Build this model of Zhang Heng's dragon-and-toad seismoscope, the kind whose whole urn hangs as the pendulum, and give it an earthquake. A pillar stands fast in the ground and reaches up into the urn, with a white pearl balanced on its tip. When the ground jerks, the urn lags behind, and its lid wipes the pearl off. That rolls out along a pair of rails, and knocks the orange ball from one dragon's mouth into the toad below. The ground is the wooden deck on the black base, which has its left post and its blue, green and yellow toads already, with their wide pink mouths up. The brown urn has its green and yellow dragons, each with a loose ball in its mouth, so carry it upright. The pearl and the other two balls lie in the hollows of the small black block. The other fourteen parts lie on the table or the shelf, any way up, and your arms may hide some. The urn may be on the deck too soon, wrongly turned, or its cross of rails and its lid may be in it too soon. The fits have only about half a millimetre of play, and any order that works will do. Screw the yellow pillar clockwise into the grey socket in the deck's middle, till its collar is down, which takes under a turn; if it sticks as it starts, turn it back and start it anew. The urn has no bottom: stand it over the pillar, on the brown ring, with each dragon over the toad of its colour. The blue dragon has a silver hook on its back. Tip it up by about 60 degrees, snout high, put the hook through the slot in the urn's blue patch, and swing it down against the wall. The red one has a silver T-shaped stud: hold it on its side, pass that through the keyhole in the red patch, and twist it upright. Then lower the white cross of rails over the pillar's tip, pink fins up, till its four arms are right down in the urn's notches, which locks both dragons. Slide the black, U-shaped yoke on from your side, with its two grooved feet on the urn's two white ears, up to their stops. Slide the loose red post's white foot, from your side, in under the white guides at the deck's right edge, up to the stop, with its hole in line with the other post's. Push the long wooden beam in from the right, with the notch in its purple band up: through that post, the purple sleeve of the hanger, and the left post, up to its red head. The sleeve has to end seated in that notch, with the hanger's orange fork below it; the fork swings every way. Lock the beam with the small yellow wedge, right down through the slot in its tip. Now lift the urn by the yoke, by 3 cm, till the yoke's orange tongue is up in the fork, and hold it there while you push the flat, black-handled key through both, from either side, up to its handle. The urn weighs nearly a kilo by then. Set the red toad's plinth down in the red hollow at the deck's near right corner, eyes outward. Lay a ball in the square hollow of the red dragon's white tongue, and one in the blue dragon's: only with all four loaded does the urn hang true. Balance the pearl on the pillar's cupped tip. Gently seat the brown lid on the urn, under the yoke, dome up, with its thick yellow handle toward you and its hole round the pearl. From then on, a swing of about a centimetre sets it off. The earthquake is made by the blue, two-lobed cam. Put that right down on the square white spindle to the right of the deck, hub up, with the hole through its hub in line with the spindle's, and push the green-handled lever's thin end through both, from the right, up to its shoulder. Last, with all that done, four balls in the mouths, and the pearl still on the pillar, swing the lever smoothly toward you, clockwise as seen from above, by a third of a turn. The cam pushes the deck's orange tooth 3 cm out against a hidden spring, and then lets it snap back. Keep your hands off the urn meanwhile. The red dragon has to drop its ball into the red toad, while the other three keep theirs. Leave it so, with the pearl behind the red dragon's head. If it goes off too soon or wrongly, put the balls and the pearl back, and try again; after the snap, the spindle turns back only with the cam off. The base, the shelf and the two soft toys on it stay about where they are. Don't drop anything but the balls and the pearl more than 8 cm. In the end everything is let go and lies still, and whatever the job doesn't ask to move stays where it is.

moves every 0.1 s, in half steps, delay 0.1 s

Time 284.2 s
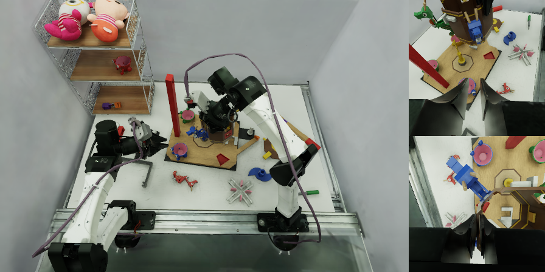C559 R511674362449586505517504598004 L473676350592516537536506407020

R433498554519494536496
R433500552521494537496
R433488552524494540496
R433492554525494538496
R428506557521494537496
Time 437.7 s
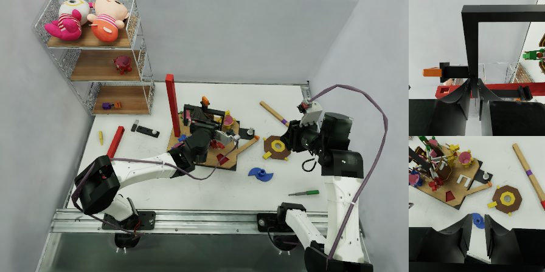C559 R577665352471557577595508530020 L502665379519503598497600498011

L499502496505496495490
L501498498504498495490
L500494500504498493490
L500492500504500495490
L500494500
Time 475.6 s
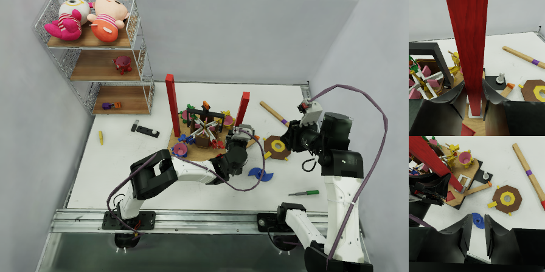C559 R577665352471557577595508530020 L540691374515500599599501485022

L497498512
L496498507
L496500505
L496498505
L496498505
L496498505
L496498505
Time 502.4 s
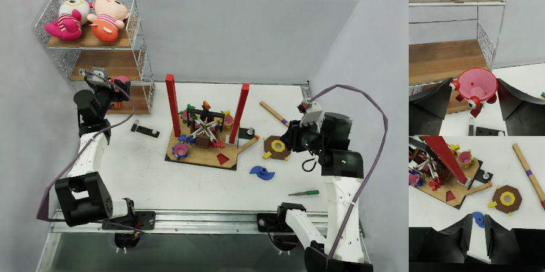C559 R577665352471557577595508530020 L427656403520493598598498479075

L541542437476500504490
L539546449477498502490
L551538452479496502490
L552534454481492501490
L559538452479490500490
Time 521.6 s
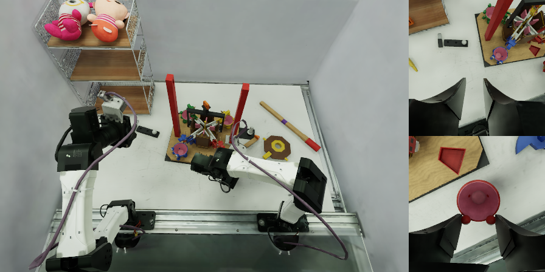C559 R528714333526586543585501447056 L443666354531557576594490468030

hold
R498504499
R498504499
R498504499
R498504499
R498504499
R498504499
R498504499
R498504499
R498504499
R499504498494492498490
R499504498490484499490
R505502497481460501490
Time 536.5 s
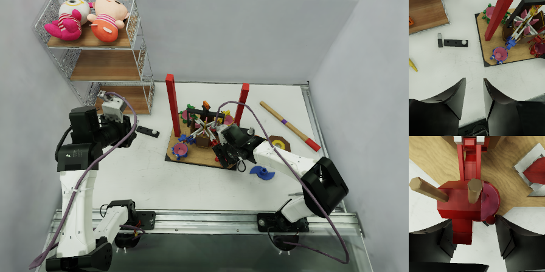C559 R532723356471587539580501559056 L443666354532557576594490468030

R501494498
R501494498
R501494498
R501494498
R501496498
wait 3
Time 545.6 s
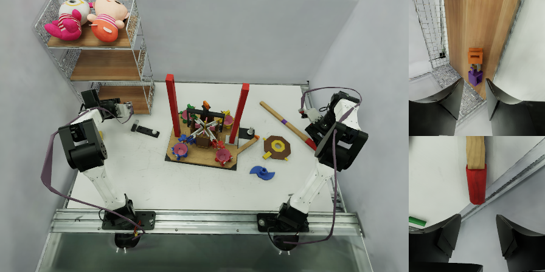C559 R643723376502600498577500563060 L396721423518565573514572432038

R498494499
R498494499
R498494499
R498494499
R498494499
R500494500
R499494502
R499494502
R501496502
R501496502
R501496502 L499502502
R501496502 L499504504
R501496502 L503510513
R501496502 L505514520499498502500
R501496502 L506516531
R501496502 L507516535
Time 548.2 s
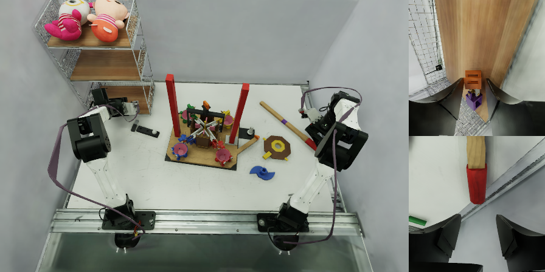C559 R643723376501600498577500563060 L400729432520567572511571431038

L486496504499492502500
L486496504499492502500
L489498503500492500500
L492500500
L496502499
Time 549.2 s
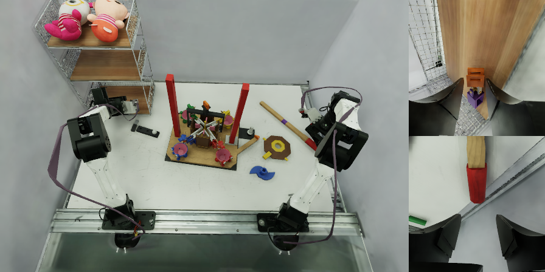C559 R643722376502600498577500563060 L399728433517567573514572432038

L501502498500502500462
L501502498500502500474
L501500498500500500474
L501500498500500500474
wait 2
L501498498
L499496496
L500488485
L501480475
L504472457
L511460441
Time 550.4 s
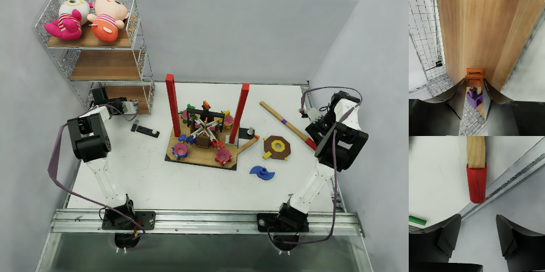C559 R643722376502600498577500563060 L399729431517566573514572432027

L521452425
L524446422
L527444420
L530446421
L526456437
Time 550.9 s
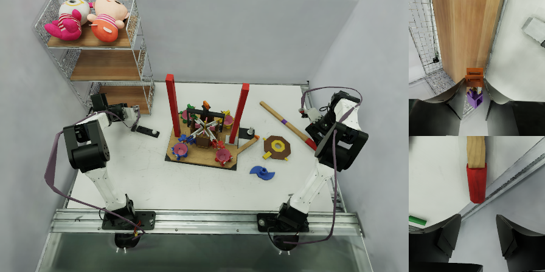C559 R643722376502600498577500563060 L404724417517568572514570430027

L520464452
L511472474
L506482485
L505484491
L504484493
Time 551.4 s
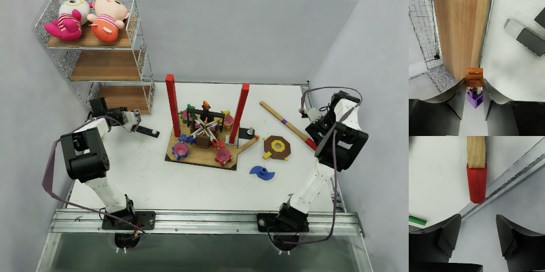C559 R643722376502600498577500563060 L405721412517567572514571431027

L504484493
L504484493
L504484495
L503486497
L502492499
hold
L502504499
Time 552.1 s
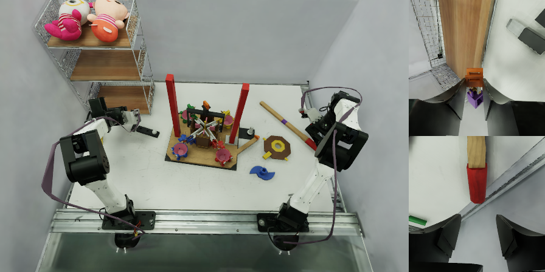C559 R643722376502600498578500563060 L406718411517566573514572432027

L500506500
L500504500
L500504500
L500504500
L500504500
L498504499
L498504499
L498504499
L502504494499504502490
L503504488
L516510465499512502490
L526508443501520502490
L535502429503526503490
L541490427508528502490
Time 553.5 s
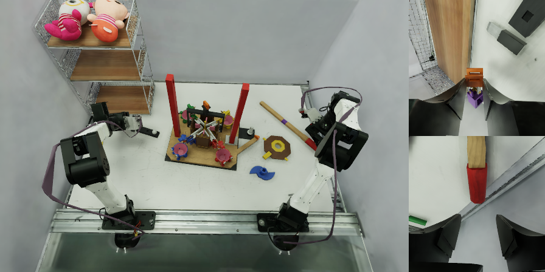C559 R643722376502600498578500563060 L409723403520570569511568428027

L536488438510528501490
L534498433508526500490
L533504428506528500490
L531506434506526500490
L531504440506524500490
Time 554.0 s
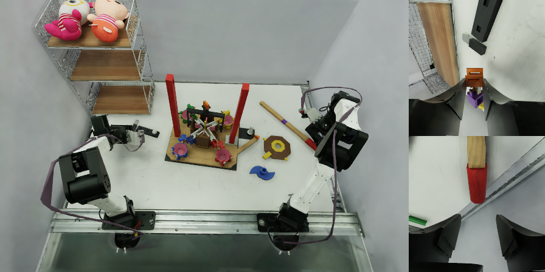C559 R643722376502600498578500563060 L416724388528568567502570428027

L529506450506522500490
L525512455504518499490
L520518466505514497490
L515520477505512497490
L510516486505510497490
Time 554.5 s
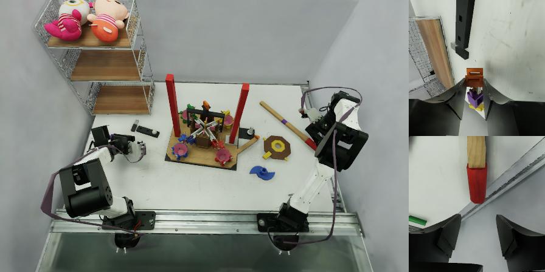C559 R643722376502600498578500563060 L420728380532568565497570429027

L505512495507508498490
L504510501507506498490
L504512501505506497490
L504512501503506497490
L504516499503506497490
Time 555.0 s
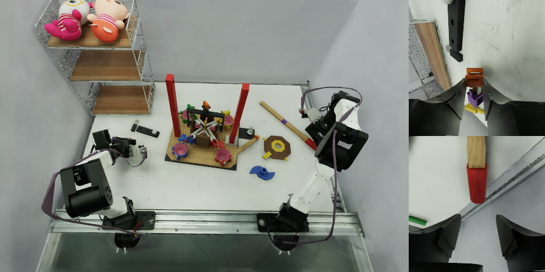C559 R643722376502600498578500563060 L420729379532568566496571430027

L505518497501506496490
L505516497501506496490
L502512499501506496490
L502508501503506497514
L502508499501506496510
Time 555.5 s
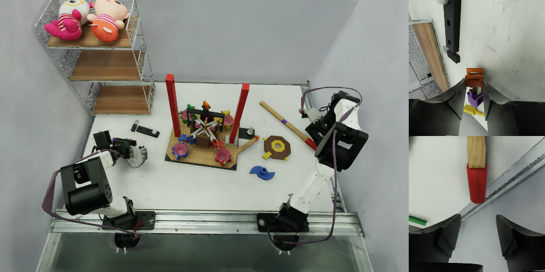C559 R643722376502600498578500563060 L420731379532568566496571430027

L504508499501506496510
L505508497501506496500
L505508497499504496500
L505504497
L502502499
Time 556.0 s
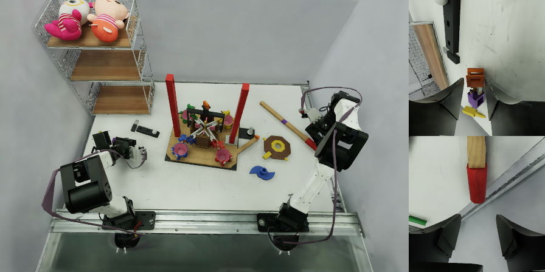C559 R643722376502600498578500563060 L420732379535567566495571430037

hold
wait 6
L499502496
L500500492498502499500
L499494481496502499500
L498486470494504498500
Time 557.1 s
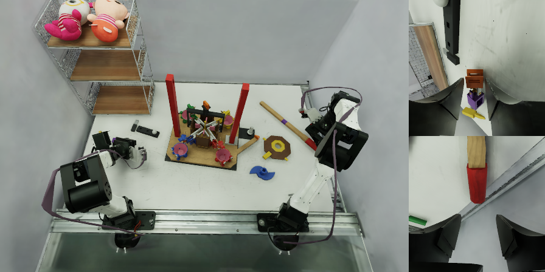C559 R643722376502600498578500563060 L420732378535567565495571430037

L489468464490494493500
L483452458487486488500
L474448466475466476517
L467450476464448465517
L471466484451426453512
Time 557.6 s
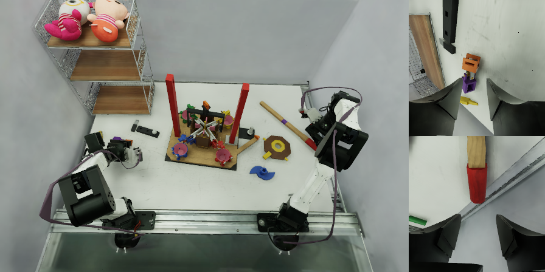C559 R643722376502600498578500563060 L416725372534570563508565424053

L472484482439410445500
L476498475431396443500
L481506472428390444500
L487502471431384449500
L493494473434380454500
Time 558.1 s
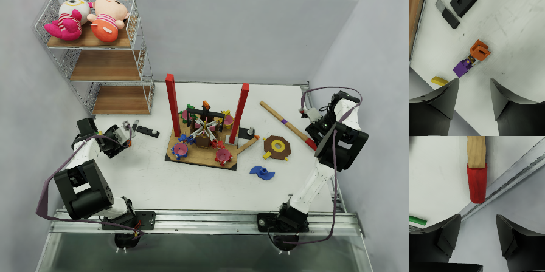C559 R643722376502600498578500563060 L411723372526580554565527429054

L496486478437376459500
L497480481440372462500
L500476485445368468500
L501474490447366473500
L501472496452364480500
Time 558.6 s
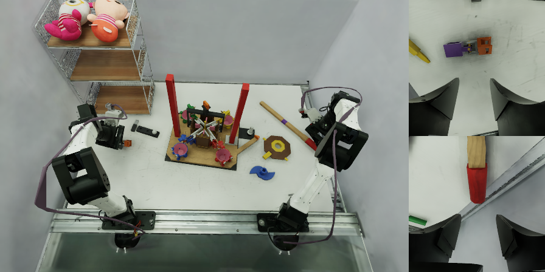C559 R643722376502600498578500563060 L411720371514592538599491486054

L502470501454364485500
L500468506459362491500
L497468510462360495500
L493468517468358503500
L490468520471358508500
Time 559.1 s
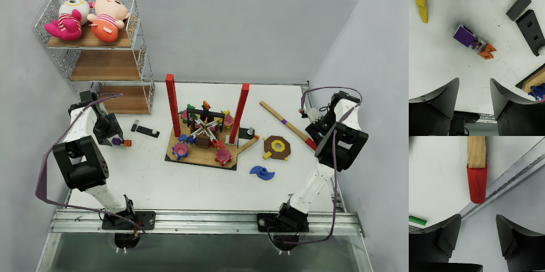C559 R643722376502600498578500563060 L411715375500598520578487561054

L485476525477366514500
L479480531484374518500
L474500526488398520500
L474512520492420521500
L477520506493450517500
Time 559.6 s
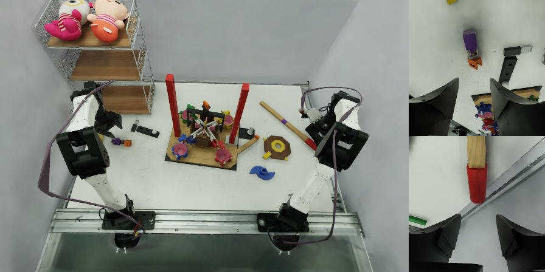C559 R643722376502600498578500563060 L409714381488599507524496597054

L480520498494470515500
L484510498494484513500
L487508496494490513500
L487506494494494513500
L487504496496494513500
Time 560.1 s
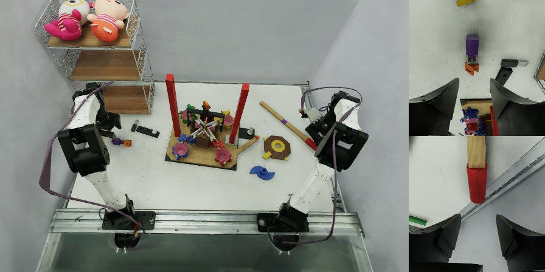C559 R643722376502600498578500563060 L408717382487599504513498599054

L487502496496496513500
L487502494496496513500
L489502495497498512500
L495500496498498508500
L497500497
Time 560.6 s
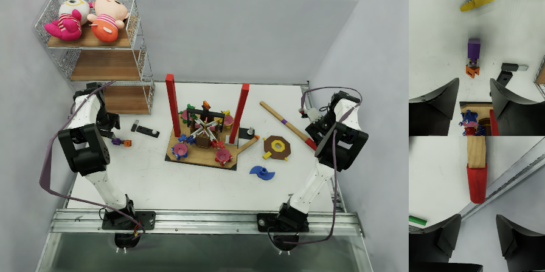C559 R643722376502600498578500563060 L407717382482598502511500599054

hold
hold
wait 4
R501504502 L499504502502504501500
R500508506502500499500 L498508506502506501500
R500524508 L494522507504512501500
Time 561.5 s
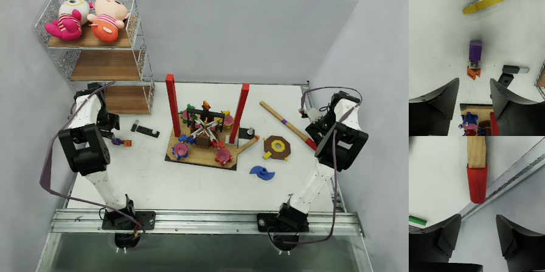C559 R643722376502600498578500563060 L407718381481598501510501599054

R501542511503500497500 L490532512506516502500
R501556511 L487548509504516501500
R503562511504500495500 L483554508504514501500
R503558511 L485552510504512501500
R505552512503500497500 L485550508502508501500
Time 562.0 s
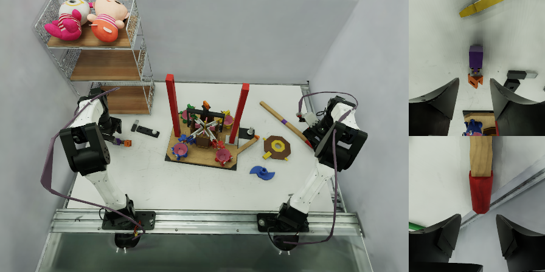C559 R642730374501600497578501563060 L406725380480598502517501599054

R507540512 L485536508
R505532512 L484522506
R504528509 L486512504
R502526507 L486506504
R502522507 L489504503
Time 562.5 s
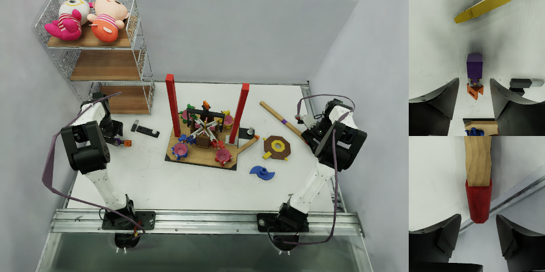C559 R643733375502600499578499563060 L406730381480598503518500598054

R501522504 L489504501
R501522504 L489504501
R501522502 L492504500
R499520502 L496504501
R499512502
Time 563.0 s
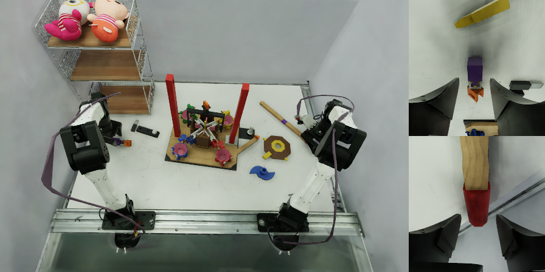C559 R643735375502600499578499563060 L404730381480598504519500598054

hold
hold
hold
hold
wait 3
R500498500500500500460 L502498501500500500460
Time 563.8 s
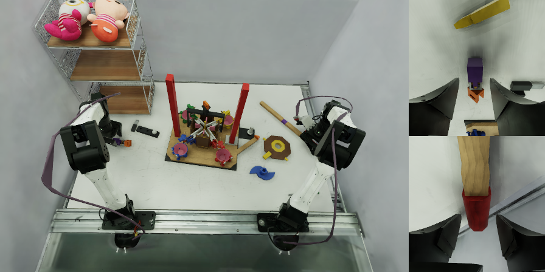C559 R643736376502600498578499563060 L404731381480598504519500598054

R500498500500500500460 L500498500500500500460
R500498500500500500460 L500498500500500500460
R500498500500500500471 L500498500500500500478
R500498500500500500471 L500498500500500500478
R500498500500500500471 L500498500500500500478
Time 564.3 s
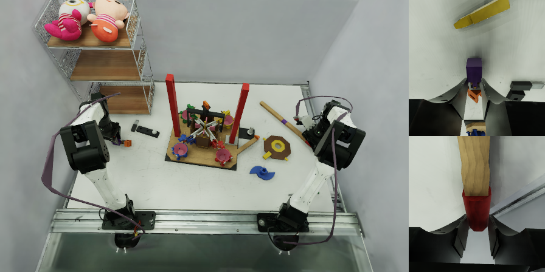C559 R643736376502600498578499563030 L404731381480598504519500598023

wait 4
R500494500 L499496502
R499492498 L500494500500500500490
R495480495498500501490 L501480496498498499490
R493466494 L500468494
R490442497 L504444495
R487424501 L507426498
R490422506 L506424500
R492426508507500498490 L508430500504498501490
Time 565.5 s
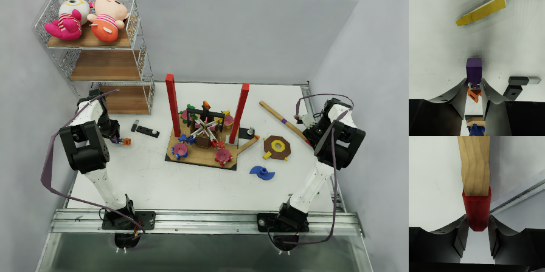C559 R641731375502600495578502563030 L404724382481598503519501598023

R493442502507502498490 L507450496
R496454501507502498490 L508464492
R498460501507500498490 L506468493
R501464504509500498490 L504468499
R502464507509500496490 L504468501506498502490
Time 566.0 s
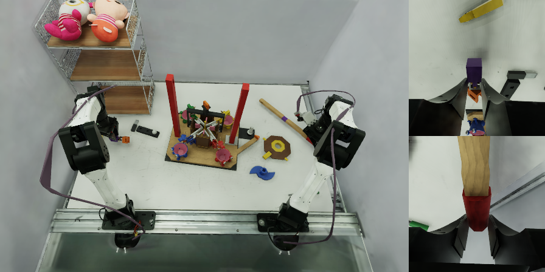C559 R641728375501600494578503563030 L404722381481598501519503598023

R502464509509500496490 L503468503506498502490
R502466509509500496490 L503472503506498502490
R502476507507500498490 L503480503
R499492502 L504494499
R498504499 L504502499
